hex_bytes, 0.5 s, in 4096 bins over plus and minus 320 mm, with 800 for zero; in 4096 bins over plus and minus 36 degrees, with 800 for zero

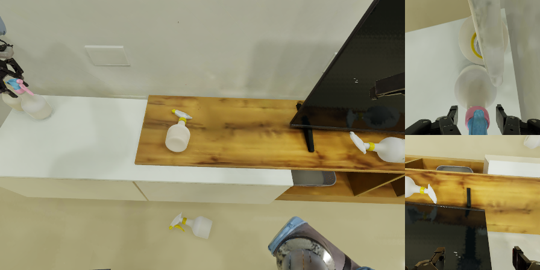R 409 328 313, 1 87 49, -100 3 -3, 88. L -680 612 571, 27 96 -9, 27 1 96, 55. Camera 1187, 2 85 53, 100 -2 0

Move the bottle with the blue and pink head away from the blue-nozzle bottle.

8008008008008008000008007FE7FE80080080060A
